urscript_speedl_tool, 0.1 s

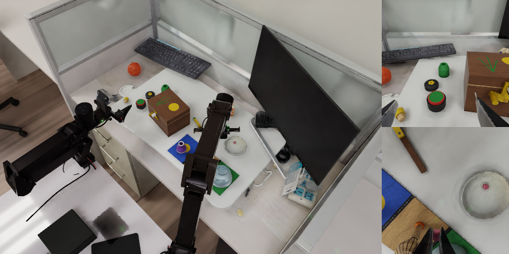R 102 965 683, 2 97 25, 100 -2 -3, 10. L -287 936 849, 67 7 74, 74 -3 -67, 87. Camera 1063, 0 79 61, 100 0 0

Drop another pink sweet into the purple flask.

speedl(in_tool([0.026, -0.253, 0.017, 0.21, 0.07, -0.91]), a=5) # right
rq_move(246) # right
speedl(in_tool([0.000, 0.000, 0.000, 0.00, 0.00, 0.00]), a=5) # left
rq_move(0) # left
